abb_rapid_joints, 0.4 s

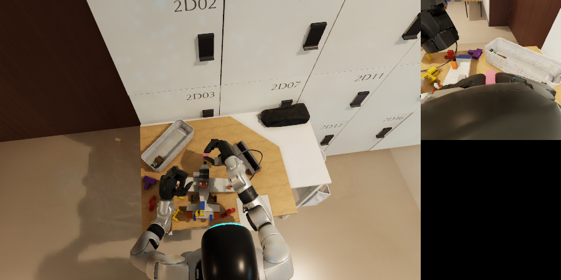R joints -49 -4 18 20 -15 49 9, 406 29 167, 7 91 -41, 100 -7 2, 10, tips -28 75 128, -26 91 123, -56 43 54. L joints -21 39 -53 22 -56 -61 10, 296 92 228, 4 -90 43, 82 28 50, 23, tips 7 69 129, 3 97 131, 43 42 58. Camera -32 39 1115, 47 -3 -88, -7 -100 0
T_ROB_R: MoveAbsJ [-48.9,-3.9,17.8,20.4,-14.8,49.3,9.0], vmax, fine, tool0;
T_ROB_R: g_MoveTo 10.4;
T_ROB_R: Set_thumb [-27.8,75.0,128.0];
T_ROB_R: Set_index [-25.9,91.3,123.1];
T_ROB_R: Set_middle [-56.1,42.6,53.6];
T_ROB_L: MoveAbsJ [-21.3,39.2,-53.0,22.0,-55.9,-61.0,9.6], vmax, fine, tool0;
T_ROB_L: g_MoveTo 22.6;
T_ROB_L: Set_thumb [6.6,68.7,129.5];
T_ROB_L: Set_index [3.1,96.5,131.3];
T_ROB_L: Set_middle [43.2,41.5,58.3];

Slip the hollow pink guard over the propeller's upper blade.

T_ROB_R: MoveAbsJ [-48.8,-3.0,18.0,25.0,-15.1,46.3,6.7], vmax, fine, tool0;
T_ROB_R: g_MoveTo 0.0;
T_ROB_R: Set_thumb [-27.8,74.9,128.0];
T_ROB_R: Set_index [-26.0,91.6,123.2];
T_ROB_L: g_MoveTo 29.0;
T_ROB_L: Set_thumb [6.6,69.1,129.4];
